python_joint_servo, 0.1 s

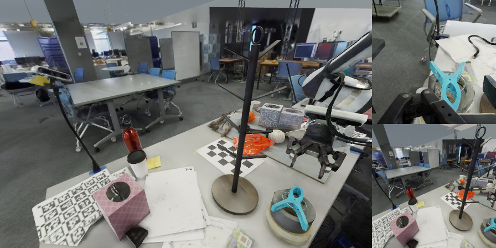R joints -1 34 -29 -113 61 79 20, 475 -9 183, -12 93 -34, 99 14 3, 62. Camera 428 455 517, 71 -54 -46, -63 -78 -5
arm.servo_j([-0.026, 0.598, -0.500, -1.977, 1.056, 1.371, 0.357])
arm.gripper.move(0.062)

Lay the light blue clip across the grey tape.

finish()
